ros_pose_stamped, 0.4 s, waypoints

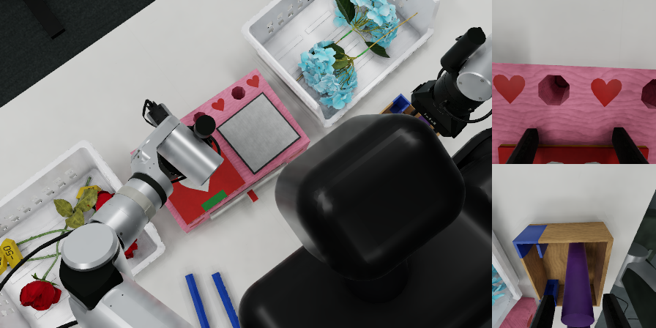R 140 -377 124, -1 23 -97, -99 -10 -1, 48. L 391 73 116, 21 0 -98, 1 -100 0, 74. Camera 104 121 1354, 15 -11 -98, -60 -80 0
right_pose: {position: {x: 0.1400, y: -0.3769, z: 0.1239}, orientation: {x: -0.738, y: 0.665, z: 0.081, w: 0.081}}
right_gripper: {position: 0.0478}
left_pose: {position: {x: 0.3910, y: 0.0727, z: 0.1158}, orientation: {x: -0.994, y: -0.007, z: -0.107, w: 0.000}}
left_gripper: {position: 0.0743}

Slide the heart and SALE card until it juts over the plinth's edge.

right_pose: {position: {x: 0.1393, y: -0.3769, z: 0.1237}, orientation: {x: -0.737, y: 0.666, z: 0.082, w: 0.082}}
right_gripper: {position: 0.0476}
left_pose: {position: {x: 0.3680, y: 0.0838, z: 0.1158}, orientation: {x: -0.991, y: -0.081, z: -0.103, w: 0.008}}
left_gripper: {position: 0.0745}
